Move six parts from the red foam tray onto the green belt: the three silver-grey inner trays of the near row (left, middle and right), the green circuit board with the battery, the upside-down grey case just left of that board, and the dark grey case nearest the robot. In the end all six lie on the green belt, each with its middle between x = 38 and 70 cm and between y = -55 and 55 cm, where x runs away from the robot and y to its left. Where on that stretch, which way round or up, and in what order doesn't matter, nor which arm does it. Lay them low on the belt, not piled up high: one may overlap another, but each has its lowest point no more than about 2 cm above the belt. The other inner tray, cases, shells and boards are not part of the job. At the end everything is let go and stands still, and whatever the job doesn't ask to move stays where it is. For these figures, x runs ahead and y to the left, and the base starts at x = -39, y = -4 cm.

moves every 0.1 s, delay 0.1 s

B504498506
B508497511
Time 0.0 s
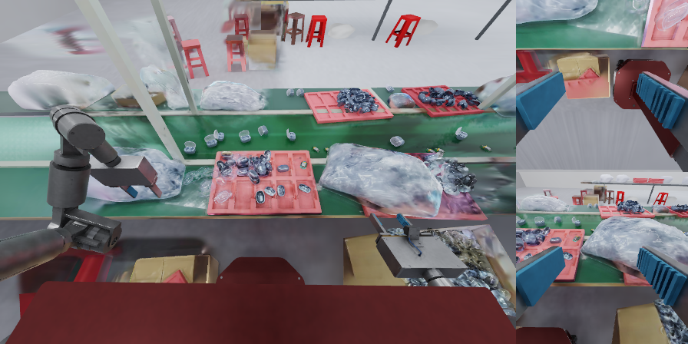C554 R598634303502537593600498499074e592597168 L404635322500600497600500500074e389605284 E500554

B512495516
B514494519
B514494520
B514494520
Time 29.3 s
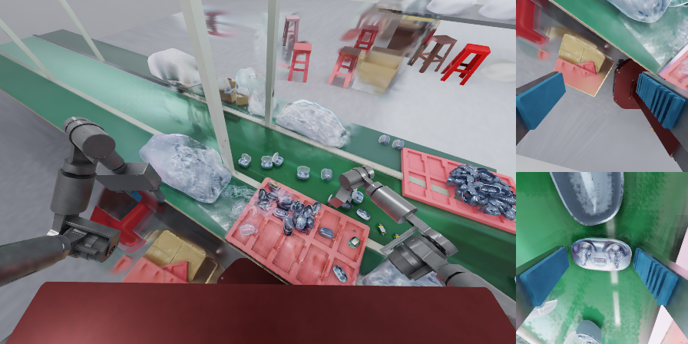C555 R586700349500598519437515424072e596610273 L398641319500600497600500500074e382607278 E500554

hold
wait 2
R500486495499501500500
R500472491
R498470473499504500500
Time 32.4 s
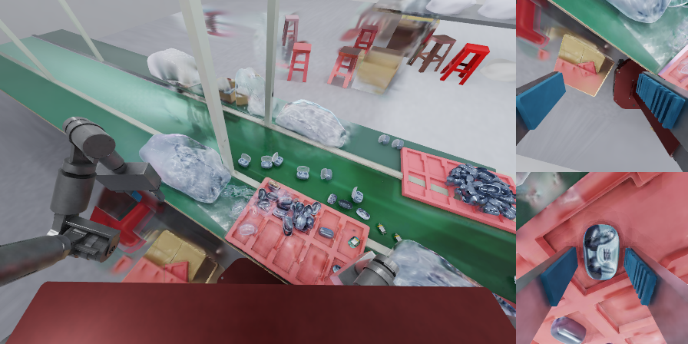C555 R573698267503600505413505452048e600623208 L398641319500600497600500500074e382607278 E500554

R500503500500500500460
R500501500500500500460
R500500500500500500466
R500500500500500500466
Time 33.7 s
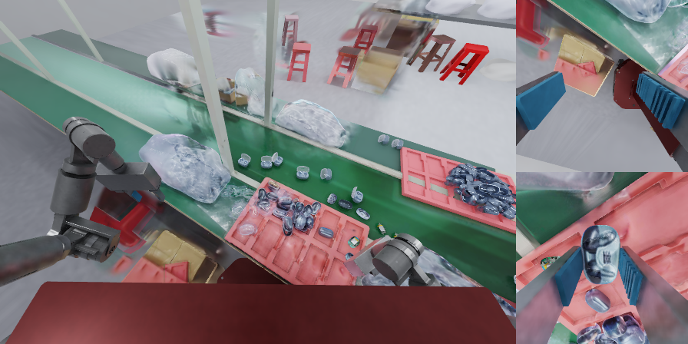C555 R584684278503600505413505451035e604624218 L398641319500600497600500500074e382607278 E500554

R540495543501501500500
R542497545
R542499543501500500500
R543498545
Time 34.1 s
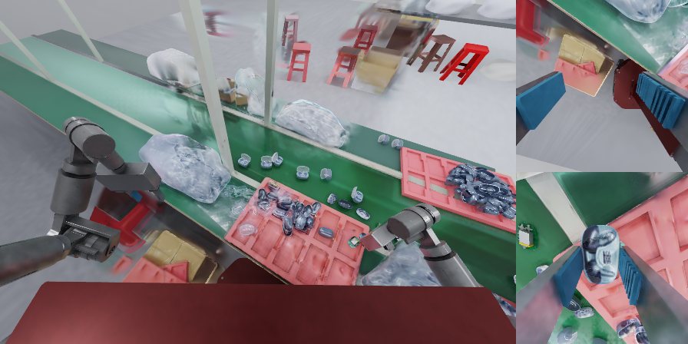C555 R603682296504600506413506452035e610623232 L398641319500600497600500500074e382607278 E500554

R543499544
R543498545502501500500
R542499543e506486535
R540506542e502485537
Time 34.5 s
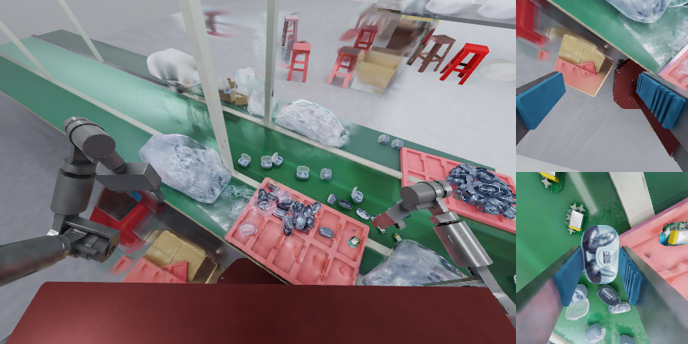C555 R624683317504600507413507452035e617617249 L398641319500600497600500500074e382607278 E500554

R538512541
R525527528501500499500
R514541517
R506535506
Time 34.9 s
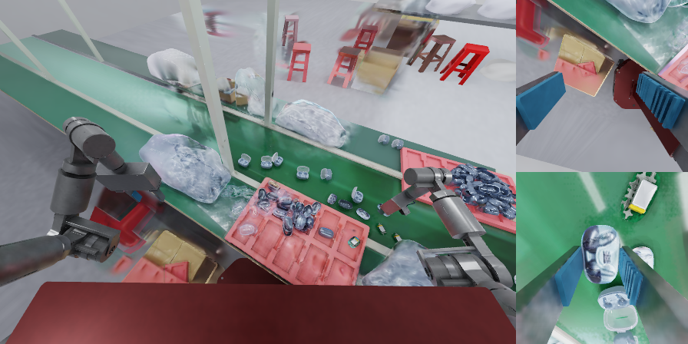C555 R637695329505600508412508452035e617612261 L398641319500600497600500500074e382607278 E500554

R501521503
R499510501501500500514
R499503501501500500513
hold
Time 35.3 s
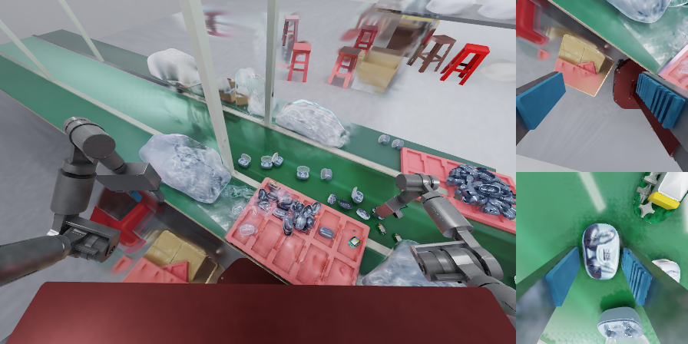C555 R637700330505599509412508452045e614611263 L398641319500600497600500500074e382607278 E500554

hold
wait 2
R497484497500499500500
R495469495500498500500
R479466489499493500500
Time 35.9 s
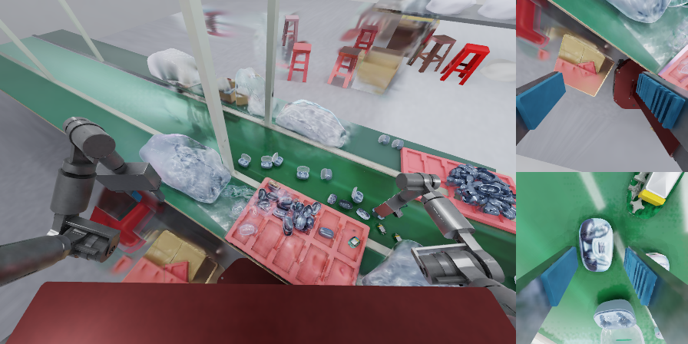C555 R635694330504599509413508451048e615613261 L398641319500600497600500500074e382607278 E500554

R463466483498489500500
R451477479498487499500
R447487479498487499500
R444493478498487500500
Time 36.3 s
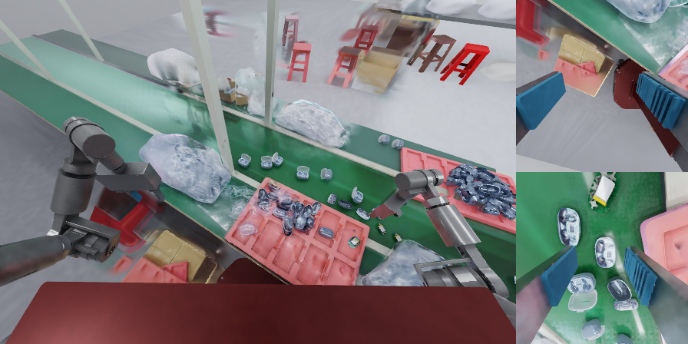C555 R619684323504600508422508438048e614616255 L398641319500600497600500500074e382607278 E500554

R443498478499487500500
R443500479499487499500e470514489
R443501479498487499500e467512491
R442502480498487500500
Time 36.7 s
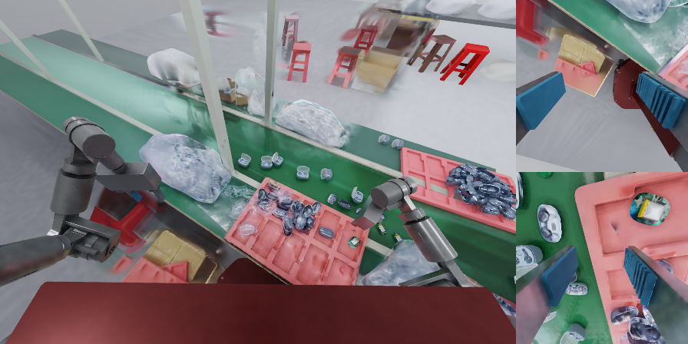C555 R592683313504600506438507422048e603622249 L398641319500600497600500500074e382607278 E500554

R442503480498487499500
R452507483499489499500
R459511485499490500500
R478513492499495500500
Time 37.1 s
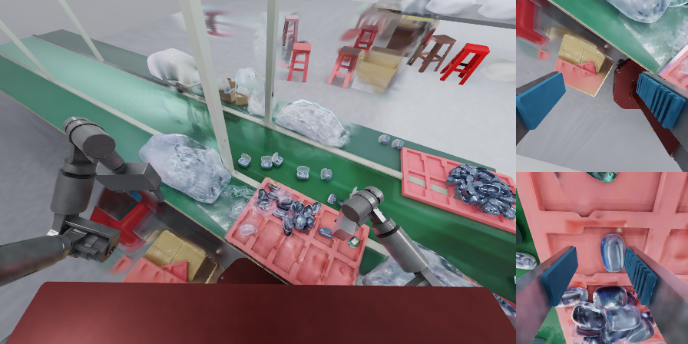C555 R572685307504600505451506413048e593625247 L398641319500600497600500500074e382607278 E500554

R496514499
R501507501
Re496501497
Re496501497
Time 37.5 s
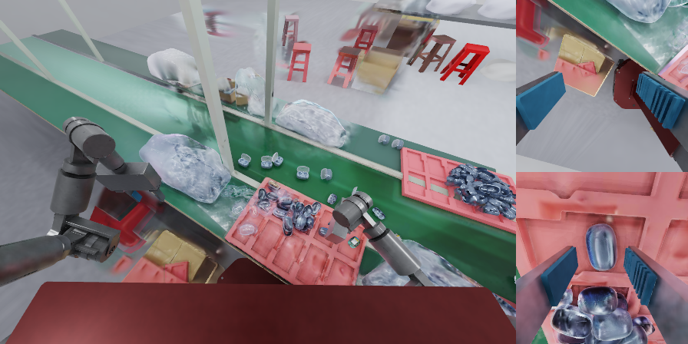C555 R569689306503600505453506412048e591625246 L398641319500600497600500500074e382607278 E500554

hold
hold
hold
R499509499500492500505
R497519498499485499505
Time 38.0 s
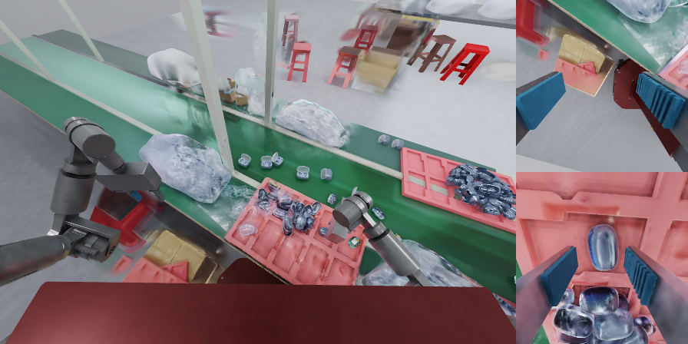C555 R568691306503600505458506410050e591625246 L398641319500600497600500500074e382607278 E500554

R499519498499491499500
R500514501
R500509501
R500505500
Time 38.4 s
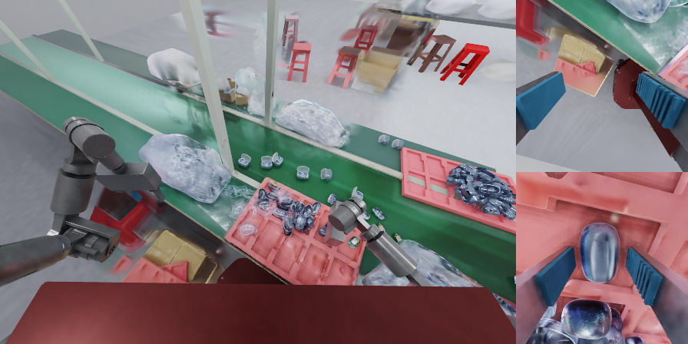C555 R568697306504600504465505407052e591625245 L398641319500600497600500500074e382607278 E500554

R500503500500500500460
R500501500500500500460
R500500500500500500463
R500500500500500500463
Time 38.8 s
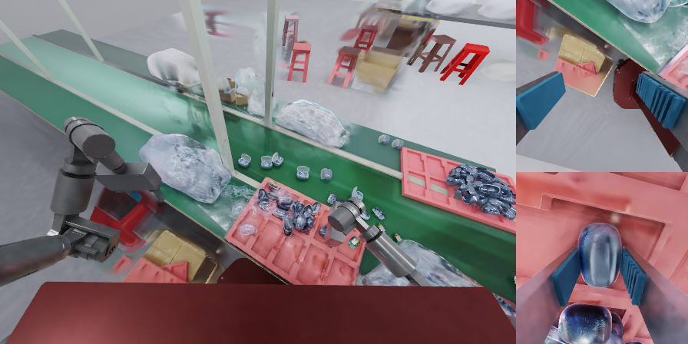C555 R568698306504600504465505407038e591625245 L398641319500600497600500500074e382607278 E500554

R500500500500500500463
hold
R501486500500500500506
R501473500
R521467504501504500500
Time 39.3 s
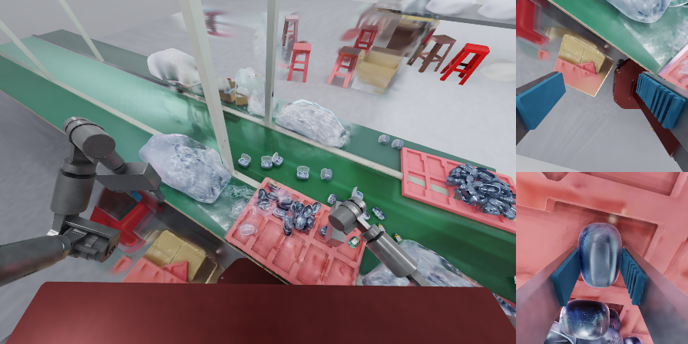C555 R568693306504600504465505406038e593625245 L398641319500600497600500500074e382607278 E500554

R542466507502508500500
R555476510502509500500
R562487513502509500500
R563494514502509500500e522494500
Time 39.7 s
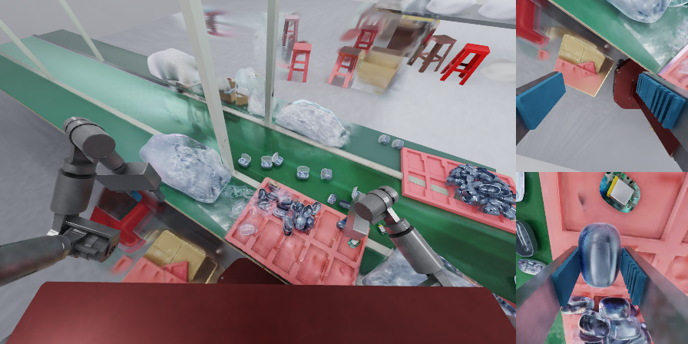C555 R590683310504600506454508412038e602623246 L398641319500600497600500500074e382607278 E500554

R563497514501509500500e520494502
R563499513501510500500
R564499514502510500500
R563499514502509500500
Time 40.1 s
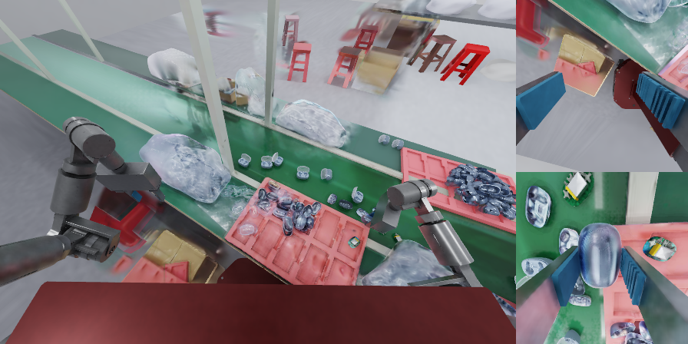C555 R618683315505600508442509419038e612619248 L398641319500600497600500500074e382607278 E500554

R564498515502509500500
R562505514502509499500
R562512514502510499500
R546529509502509500500
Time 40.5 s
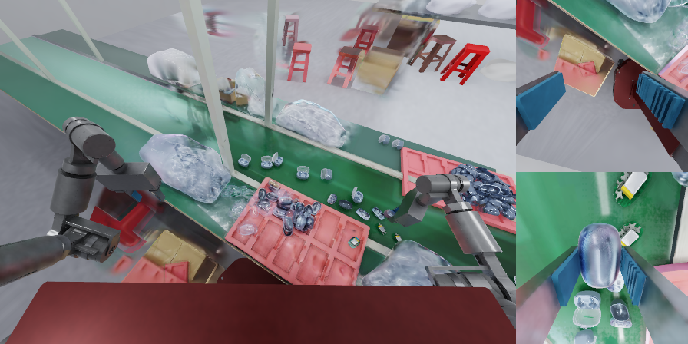C555 R641685320507599509433511427038e620615252 L398641319500600497600500500074e382607278 E500554

R533541508502508500500
R515533505501505500500e492498514
R503523503
R500512501500500500514
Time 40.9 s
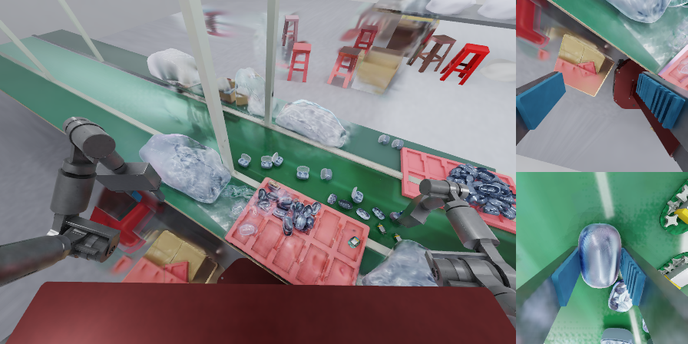C555 R654700322508599510426513434038e620612257 L398641319500600497600500500074e382607278 E500554

R500502501501500500513
hold
hold
hold
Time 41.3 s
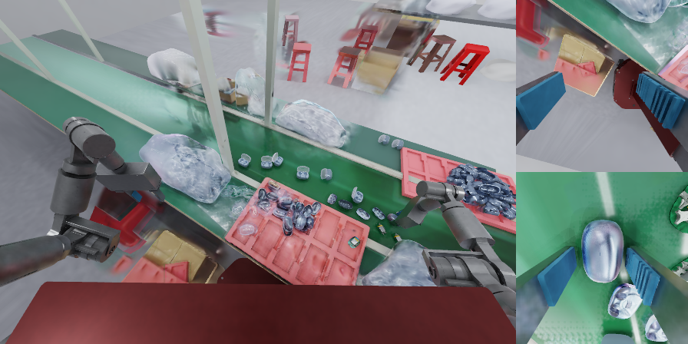C555 R653701323508599511426513434050e620612257 L398641319500600497600500500074e382607278 E500554

hold
R498486498
R496471496
R485464489499500501500
R473460484498500501500
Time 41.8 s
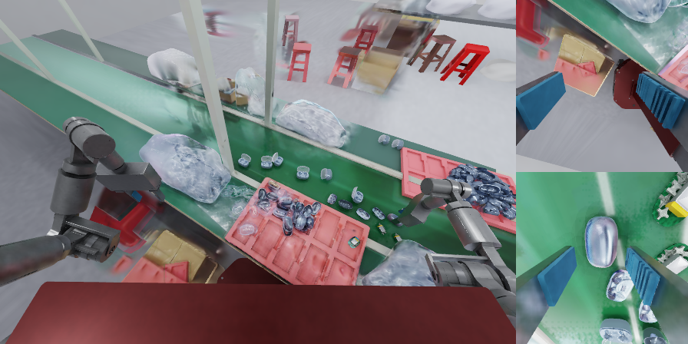C555 R650690321508599511426513434050e620614253 L398641319500600497600500500074e382607278 E500554

R461471479498499501507
R453485477498500501507
R448495475498500501509
R449499475498499501507
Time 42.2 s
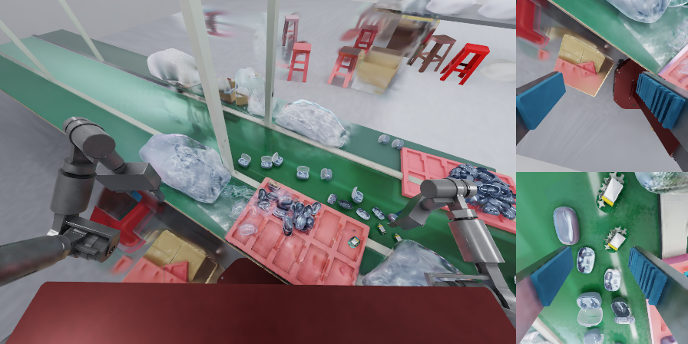C555 R631682312506599509425510434062e615619245 L398641319500600497600500500074e382607278 E500554

R447501475498499501507
R447502476499500501506e468515483
R448504476498500501500e466513483
R448505476
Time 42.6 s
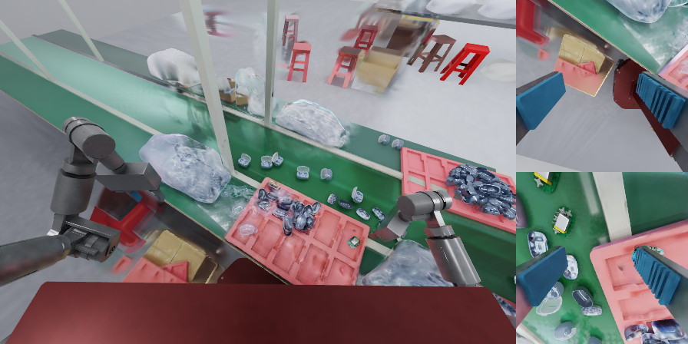C555 R609682302505600506425507434069e604625237 L398641319500600497600500500074e382607278 E500554

R457511481499499501500
R466516485499499502500
R483516492
R495514498
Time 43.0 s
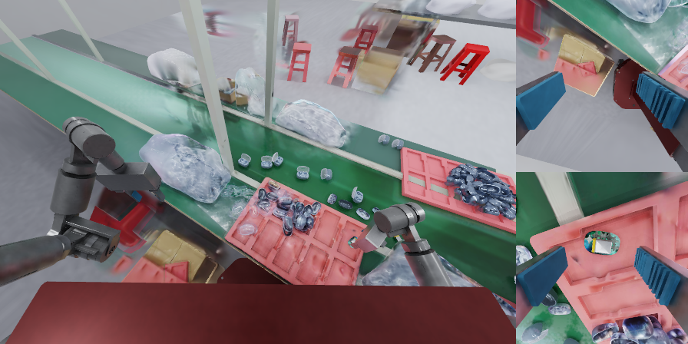C555 R594688296502600505426505433069e596627231 L398641319500600497600500500074e382607278 E500554

R500507500
hold
hold
hold
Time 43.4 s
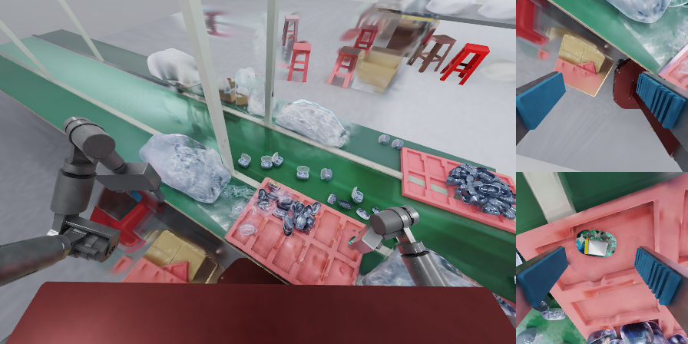C555 R594690296502600505426505433069e596627230 L398641319500600497600500500074e382607278 E500554

R502508502499494499500
R504516504499487499500
R503516503500492500500
R501514501
R500510500
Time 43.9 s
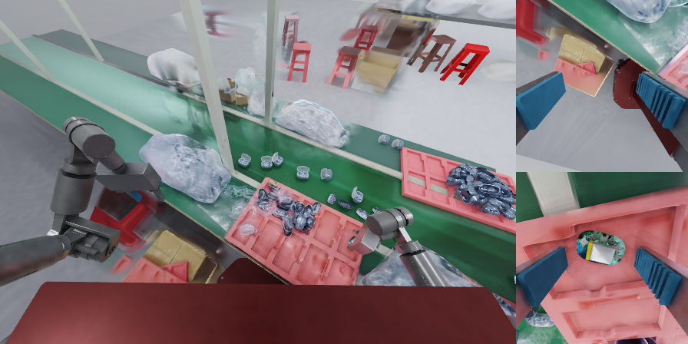C555 R595697297503600505433505426069e598627231 L398641319500600497600500500074e382607278 E500554

R501505500
R500503500
R500502500
hold
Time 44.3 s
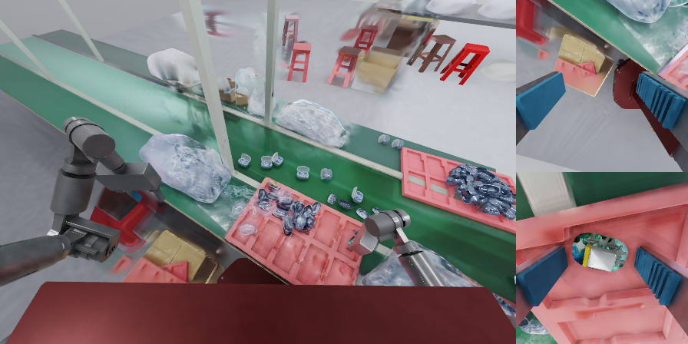C555 R595698297503600505433505426069e598627230 L398641319500600497600500500074e382607278 E500554

hold
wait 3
R500499499
hold
R500499500500500499476
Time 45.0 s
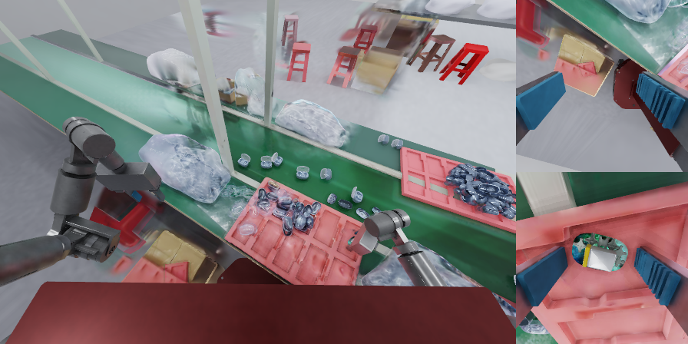C555 R595698297503600505433506426069e598627230 L398641319500600497600500500074e382607278 E500554

R500499500500500500476
R500500500500500500493
R500500500500500500493
R500500500500500500493
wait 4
R501486500500500500507
R502473499
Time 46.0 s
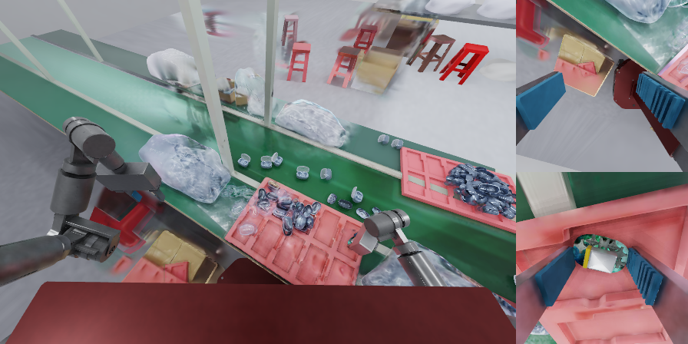C555 R595697297503600504434506425053e598627231 L398641319500600497600500500074e382607278 E500554

R524469505501500499500
R545469511
R556480515502500498500
R562489517502500498500
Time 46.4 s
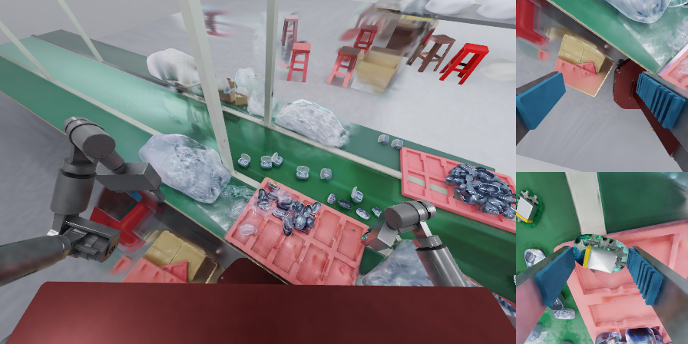C555 R611685301505600507434508425053e606625235 L398641319500600497600500500074e382607278 E500554

R564494517502500498500
R565496518502500498500e522489514
R563498517502500498500e520488516
R563498517502501498500
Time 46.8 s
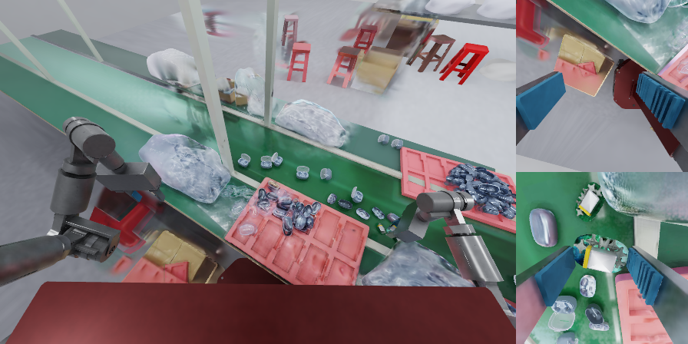C555 R635684306507599508435511425053e616620239 L398641319500600497600500500074e382607278 E500554

R564501517502501498500
R564503518502501498500
R548522514502500498500
R532540510
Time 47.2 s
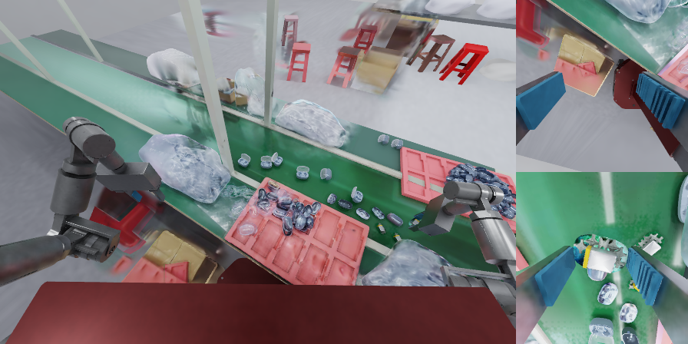C555 R662687313511599511435515425053e625613247 L398641319500600497600500500074e382607278 E500554

R515536504501500499500
R504524502501501499507
R499512501500500500516
R499503500500500500518
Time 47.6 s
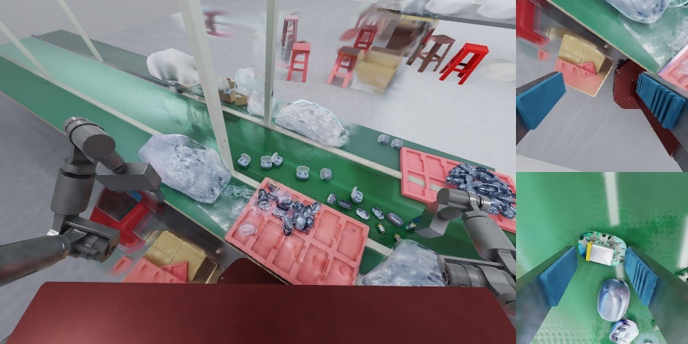C555 R668700314512599511435516426060e625612252 L398641319500600497600500500074e382607278 E500554

R500500500500500500505
hold
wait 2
R499487499
R497474497
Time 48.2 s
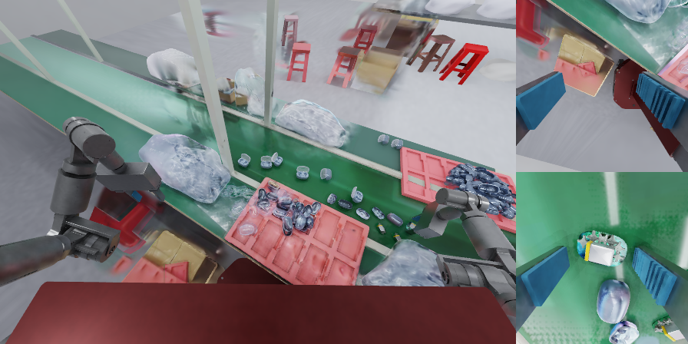C555 R667699315511599512435516426065e625612252 L398641319500600497600500500074e382607278 E500554

R494465492
R491461488
R487462484
R484464482
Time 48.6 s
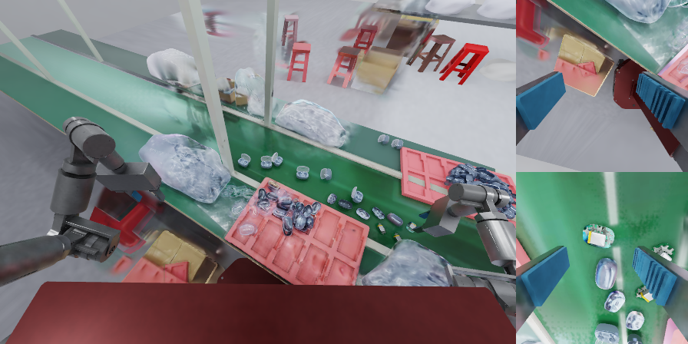C555 R664684312512599512435517426065e627613245 L398641319500600497600500500074e382607278 E500554

R485471484
R489479486
R494489492
R499497498
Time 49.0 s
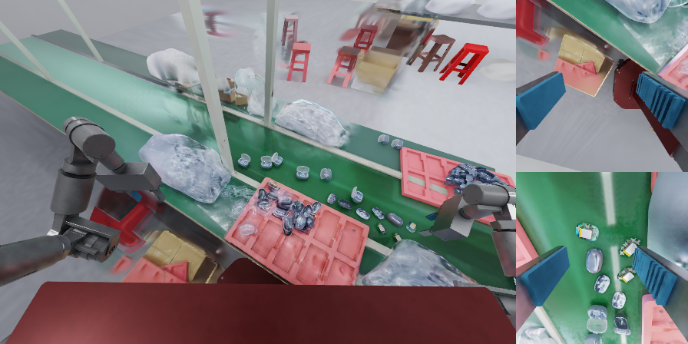C555 R658673305512599512435517425065e627614239 L398641319500600497600500500074e382607278 E500554

R500500500
hold
hold
hold
